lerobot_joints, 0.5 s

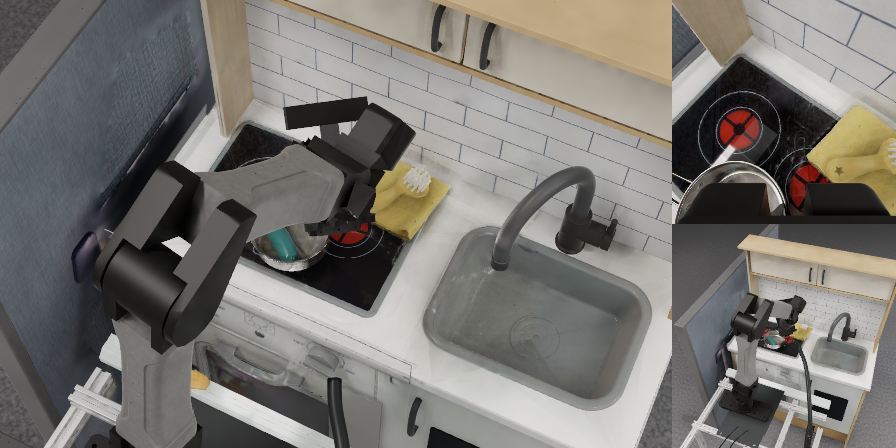R joints -11 101 63 -26 -28 -42, 375 -20 46, 46 39 -80, 61 -79 -4, 3. Camera -288 -357 1234, 48 23 -85, 44 -90 0
{"j1.pos": -11.4, "j2.pos": 101.4, "j3.pos": 62.8, "j4.pos": -26.4, "j5.pos": -28.3, "j6.pos": -41.5, "grip.pos": 4}

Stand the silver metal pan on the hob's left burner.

{"j1.pos": 0.2, "j2.pos": 103.1, "j3.pos": 63.7, "j4.pos": -13.5, "j5.pos": -16.0, "j6.pos": -19.9, "grip.pos": 0}
